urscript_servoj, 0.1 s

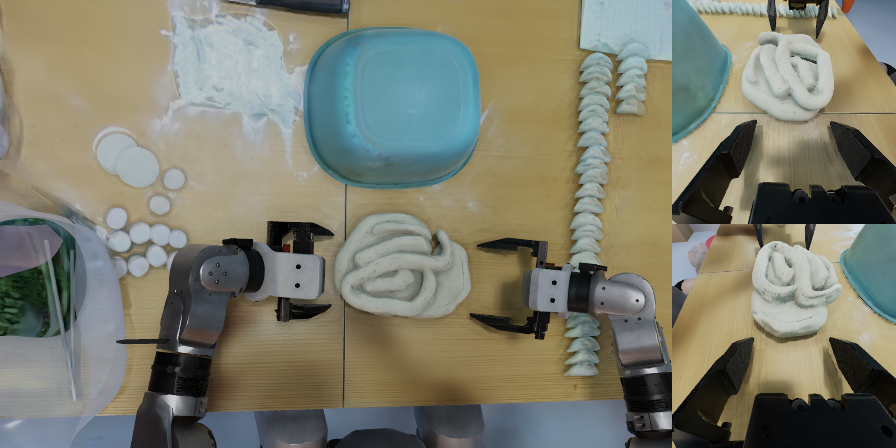R joints -12 -43 13 9 12 -4 72, 214 -115 22, 8 83 -55, 99 -11 -2, 82. L joints -23 42 -19 15 -10 -5 -78, 229 85 25, -4 -83 -55, -100 4 1, 82. Camera 298 198 854, -1 -15 -99, 1 -99 15
servoj([-0.2067, -0.7542, 0.2262, 0.1527, 0.2114, -0.0613, 1.2563]) # right
rq_move(0) # right
servoj([-0.4028, 0.7363, -0.3297, 0.2564, -0.1737, -0.0894, -1.3529]) # left
rq_move(0) # left

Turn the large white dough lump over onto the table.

servoj([-0.2276, -0.7107, 0.2634, 0.2014, 0.1716, -0.0916, 1.2286]) # right
servoj([-0.4091, 0.6940, -0.3617, 0.2947, -0.1340, -0.1220, -1.3167]) # left
